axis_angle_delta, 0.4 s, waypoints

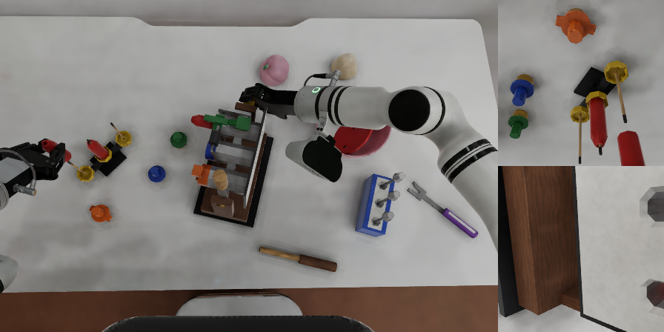R 461 -22 115, 37 62 -69, 17 69 70, 20. L 346 301 175, 65 -17 -74, 25 97 0, 21. Camera 149 3 782, 27 -3 -96, -1 -100 3

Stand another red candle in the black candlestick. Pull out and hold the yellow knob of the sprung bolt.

right rotation: -0.54 0.64 0.55 0.1; gripper: 0.0
left position: -0.4 -0.1 -1.8; rotation: 0.00 1.00 0.01 1.1; gripper: 0.0
